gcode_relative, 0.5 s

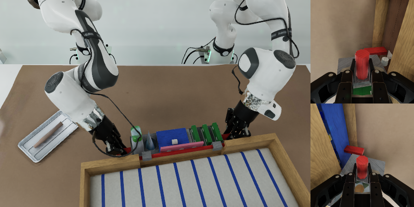R 717 -127 129, 20 46 -87, -94 -15 -29, 23. L 659 271 128, 19 -25 -95, 98 16 15, 24. Camera 1060 -13 860, -60 1 -80, 1 100 0

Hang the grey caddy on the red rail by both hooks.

T1 G91 G1 X0.7 Y-1.5 Z0.2 A0.5 B0.1 C0.4 S44.6
T2 G91 G1 X0.0 Y0.2 Z0.5 A0.2 B0.0 C0.2 S39.2
